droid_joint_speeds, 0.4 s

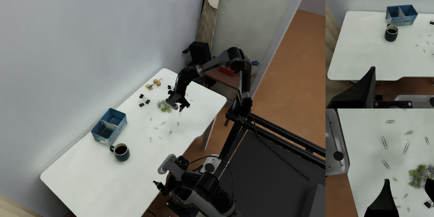R joints 33 108 -68 2 48 -53, 296 -93 204, 9 7 -99, 99 -10 8, 58. L joints -2 0 -28 2 71 -4, 88 311 341, 76 -3 -65, 0 -100 5, 100. Camera -98 575 1120, 38 -51 -77, -80 -60 0

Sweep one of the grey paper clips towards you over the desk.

[0.22, 0.76, -0.32, 0.05, -0.15, -0.40, 0.42, 0.00, 0.00, 0.00, 0.00, 0.00, 0.00, 0.00]
